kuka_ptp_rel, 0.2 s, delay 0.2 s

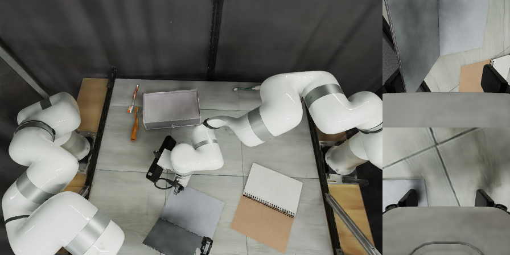R joints 3 48 11 96 -14 48 39, -92 82 5, 4 -1 -100, 93 -36 4, 89. L joints -56 53 21 117 11 76 -24, -358 11 115, 47 -18 -87, 81 -31 50, 89. Camera -344 56 984, 44 1 -90, 4 -100 1

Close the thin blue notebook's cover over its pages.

R: PTP_REL {A1 0.00, A2 -0.06, A3 0.00, A4 -0.01, A5 0.03, A6 0.05, A7 -0.02}
L: PTP_REL {A1 3.14, A2 -4.89, A3 -0.24, A4 -6.39, A5 -1.70, A6 -4.12, A7 4.03}
